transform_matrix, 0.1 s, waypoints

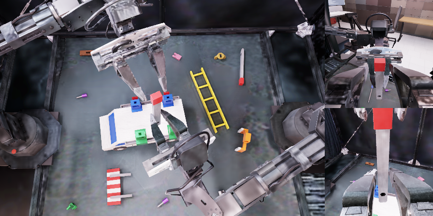R -33 29 331, 90 43 -7, 42 -90 -4, 16. L -7 36 412, -89 -42 -19, -43 90 5, 37. Camera -188 29 822, 34 -2 -94, -3 -100 1
right matrix: 0.079 0.424 0.902 -0.033 -0.006 -0.905 0.426 0.029 0.997 -0.039 -0.069 0.331; gripper: 0.016
left matrix: -0.155 -0.432 -0.888 -0.007 -0.124 0.901 -0.417 0.036 0.980 0.046 -0.193 0.412; gripper: 0.037

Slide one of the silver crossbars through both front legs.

right matrix: 0.079 0.424 0.902 -0.033 -0.012 -0.904 0.426 0.028 0.997 -0.045 -0.066 0.331; gripper: 0.000
left matrix: -0.144 -0.419 -0.897 -0.014 -0.132 0.906 -0.402 0.033 0.981 0.060 -0.186 0.405; gripper: 0.038
